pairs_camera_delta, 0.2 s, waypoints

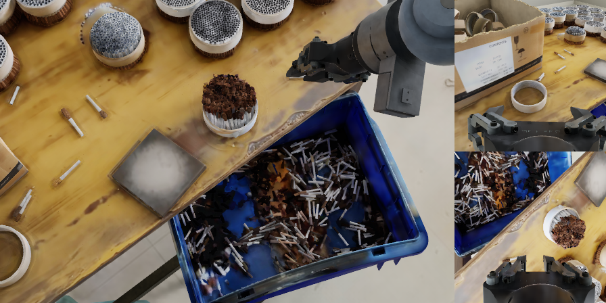R 103 -109 916, -41 9 91, -91 -16 -39, 26. L -296 204 801, -6 -58 81, 100 -8 2, 103. Camera 904, 0 -33 -95

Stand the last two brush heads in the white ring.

R: position x=+23 y=-19 z=+20 rotation rx=-5.3 ry=-2.6 rz=+3.4 grip=-1
